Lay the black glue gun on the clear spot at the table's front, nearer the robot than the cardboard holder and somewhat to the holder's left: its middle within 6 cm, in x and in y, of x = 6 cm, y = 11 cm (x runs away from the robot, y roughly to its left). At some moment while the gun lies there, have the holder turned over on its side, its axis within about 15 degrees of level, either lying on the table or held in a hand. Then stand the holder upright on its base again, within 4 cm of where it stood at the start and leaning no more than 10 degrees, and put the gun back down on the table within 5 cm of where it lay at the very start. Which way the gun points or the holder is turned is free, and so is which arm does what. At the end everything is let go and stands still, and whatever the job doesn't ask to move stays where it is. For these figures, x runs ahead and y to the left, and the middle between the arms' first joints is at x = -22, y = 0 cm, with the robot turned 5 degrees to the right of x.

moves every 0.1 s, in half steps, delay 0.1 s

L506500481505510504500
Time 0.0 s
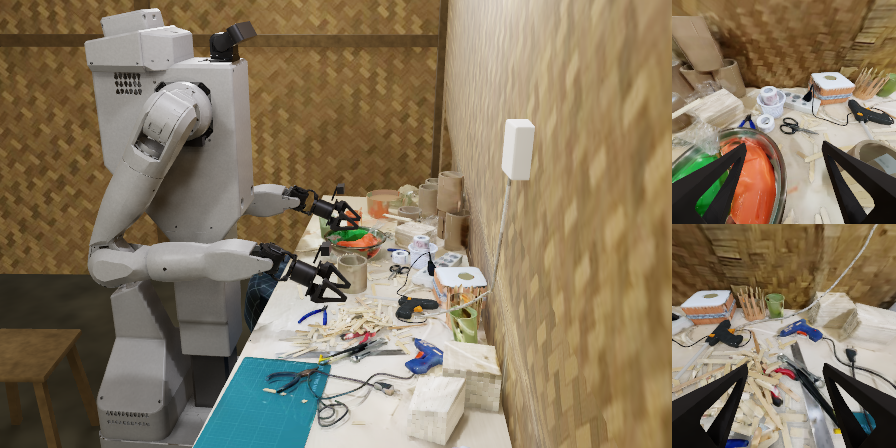C520 R508687624592538486487497401089e352675651 L520684749593535487486499401089e362674763

L513498462513518506500
L522492448519526508500
L530486449523528507500
L531486445523532507500
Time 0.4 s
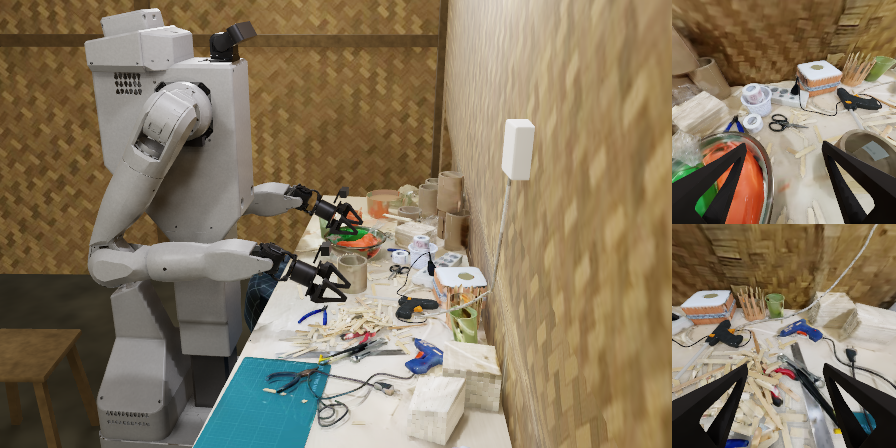C520 R508687624592538486487497401089e352675651 L522685740588543478473506404089e368675770

L531486445523532507500
L533488447523530507500
L533486445523530507500
L533486445523530507500
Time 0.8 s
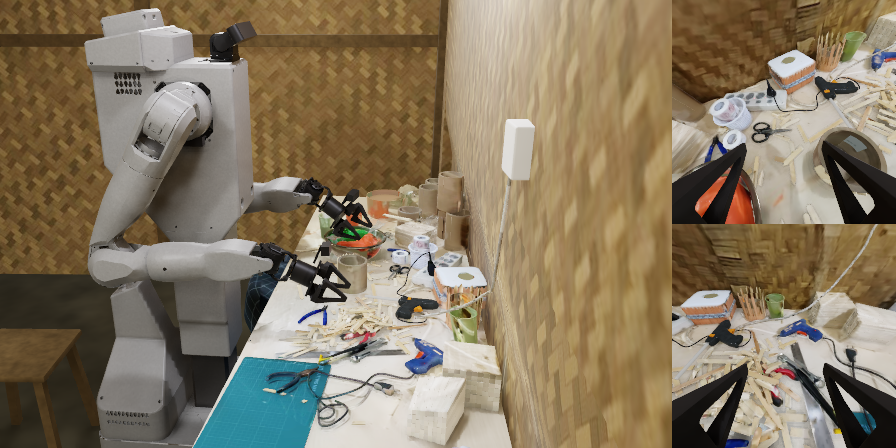C520 R508687624592538486487497401089e352675651 L526684726577553465451516415089e384678783

L536486450525530508500
L538484451524530505500
L538484449524530505500
L538488445525532508500
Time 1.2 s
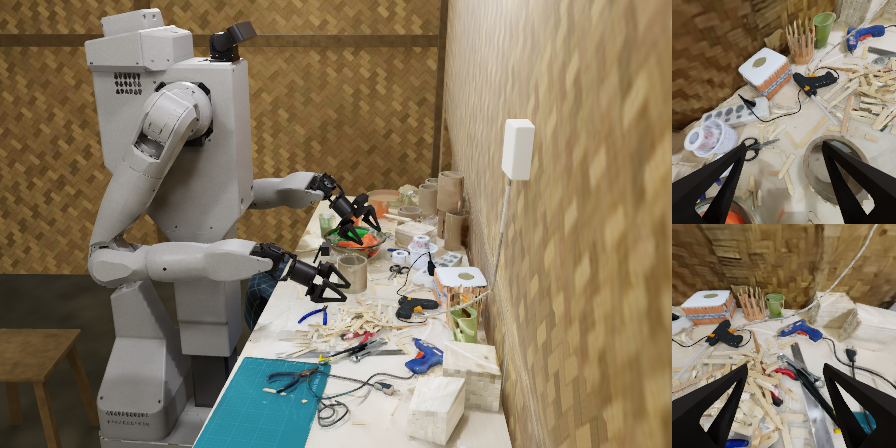C520 R508687624592538486487497401089e352675651 L529684714565564458432523430089e405678791

L539490441527532508500e582522414
L542490431524530509500e588520410
L532492414521534513500e606504432
L538490422522536511479e626486465
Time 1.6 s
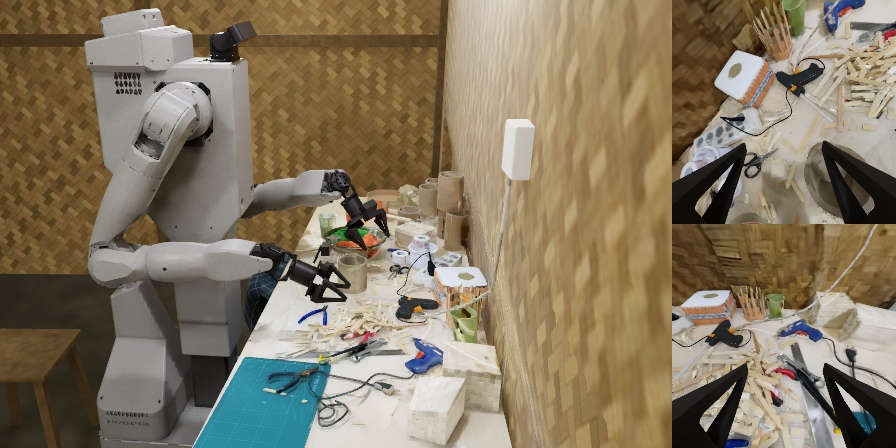C520 R508687624592538486487497401089e352675651 L533685703550575457417527451089e421679785

L544488436525534508479e630474483
L547494441525534508490e630466483
L542498436527536508500e627462474
L545500434527536508500e624460462
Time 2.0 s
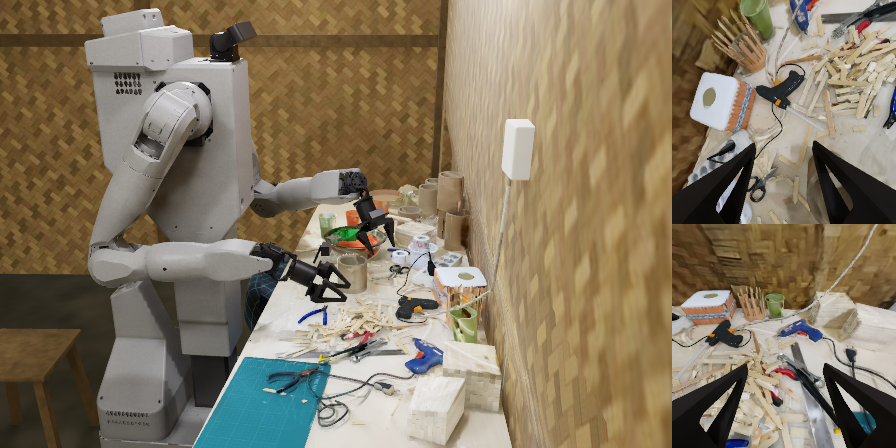C520 R508687624592538486487497401089e352675651 L537686691535584458407526473067e440676780

L546502432527536508500e619458450
L545502428526538510500e615454439
L542502425526538510500e608452432
L543504427524536509500e600448430
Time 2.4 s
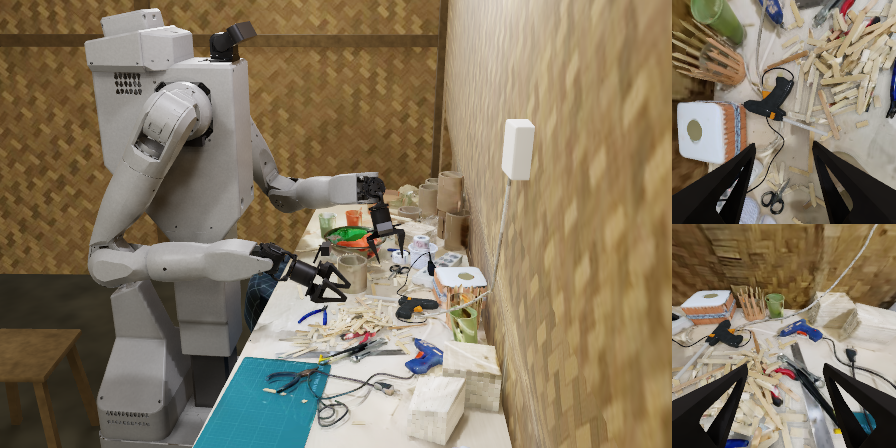C520 R508687624592538486487497401089e352675651 L542689680520592466402521499067e458670773

L542506429524536509500e595444428
L538514436522534509500e584444429
L535522440522532509500
L527530454517526507500
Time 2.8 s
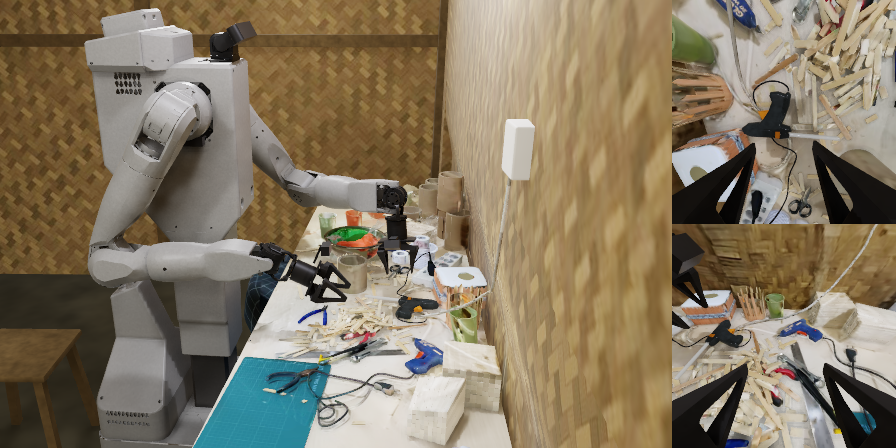C520 R508687624592538486487497401089e352675651 L547695668505598479404511526067e474661761

L519532466513520504500
L508534475511516505500e530472471
L505530483509512505500e529472481
L511518493506508502500
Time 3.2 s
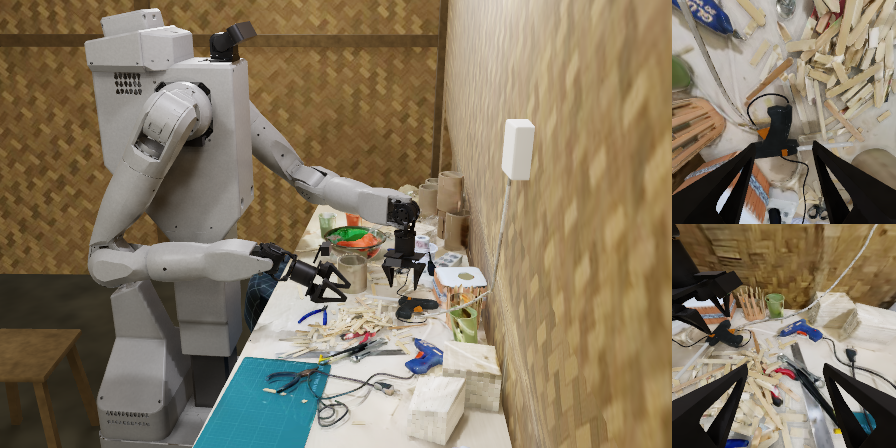C520 R508687624592538486487497401089e352675651 L548703662497599489408502540067e480655751

L518506497502504499500
L506508493502504501500
L500510492502506501500
L500512492e515486500
